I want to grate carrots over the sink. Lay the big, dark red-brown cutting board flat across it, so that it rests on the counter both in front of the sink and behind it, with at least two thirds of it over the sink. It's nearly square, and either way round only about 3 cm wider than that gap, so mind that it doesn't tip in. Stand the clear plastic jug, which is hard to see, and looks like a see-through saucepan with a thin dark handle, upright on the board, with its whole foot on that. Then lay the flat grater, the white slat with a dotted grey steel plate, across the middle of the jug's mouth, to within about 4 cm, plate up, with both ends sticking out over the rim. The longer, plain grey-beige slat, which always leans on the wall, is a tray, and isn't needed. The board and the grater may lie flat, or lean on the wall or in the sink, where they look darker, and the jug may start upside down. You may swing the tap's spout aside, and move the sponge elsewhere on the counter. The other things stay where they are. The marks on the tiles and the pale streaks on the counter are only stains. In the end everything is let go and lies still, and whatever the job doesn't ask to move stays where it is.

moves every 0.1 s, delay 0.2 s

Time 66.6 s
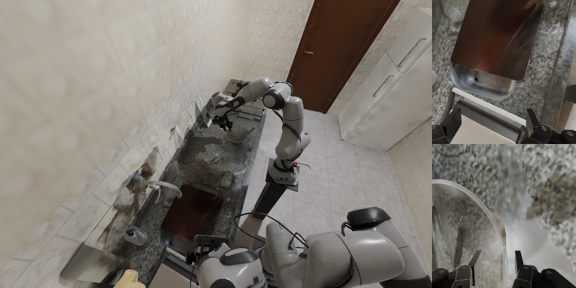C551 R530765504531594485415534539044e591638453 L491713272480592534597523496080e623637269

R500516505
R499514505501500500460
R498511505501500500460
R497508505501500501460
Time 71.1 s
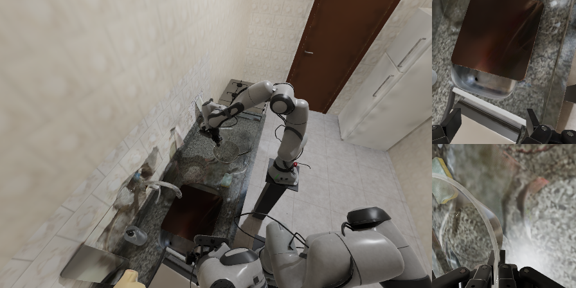C551 R508755453523594477436533569007e590631436 L491713272480592534597523496080e623637269

R491484461499509500494
R490485459499510501494
R487486453499512501494
R491486463499509501494
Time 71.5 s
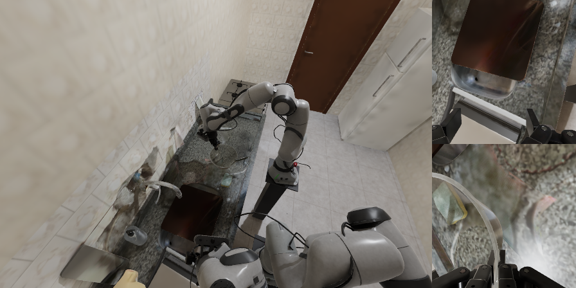C551 R504754444522594475441533574007e590630433 L491713272480592534597523496080e623637269

R491489462499509500494
R490491460499510500494
R487493454499512500494
R491493463499509500494
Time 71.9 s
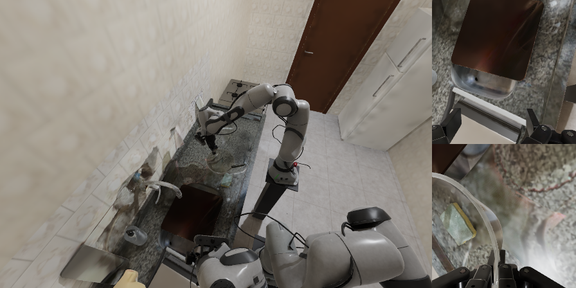C551 R500753432518595473448532579007e590630430 L491713272480592534597523496080e623637269

R490494461498509500494
R488495459498510500494
R484497454498512500494
R488496463498509500494
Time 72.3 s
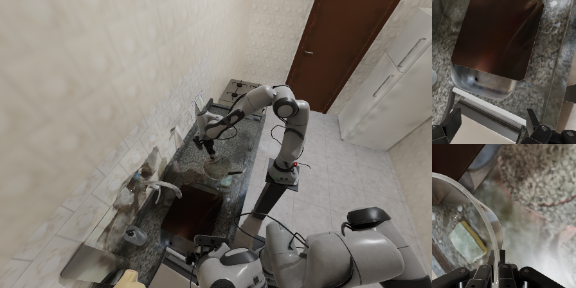C551 R496754422516595472455532584007e589630428 L491713272480592534597523496080e623637269

R487497461498509500494
R486498459498510500494
R483498454498512500494
R487497462497509500494
